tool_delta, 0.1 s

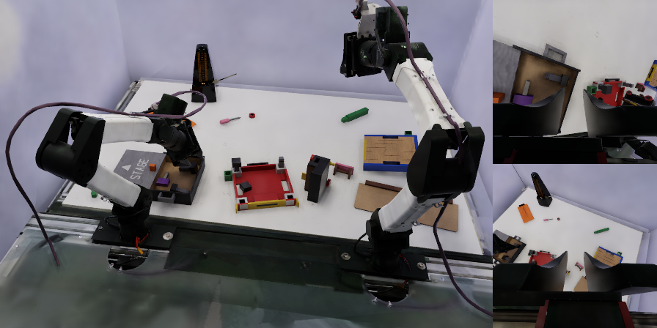R 260 517 1016, -27 37 89, 96 -1 29, 34. L -148 793 996, 24 72 66, 88 -44 16, 39. Camera 863, 0 63 77, 100 0 0

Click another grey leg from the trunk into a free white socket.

R500500500500500500501 L517506495516502476501
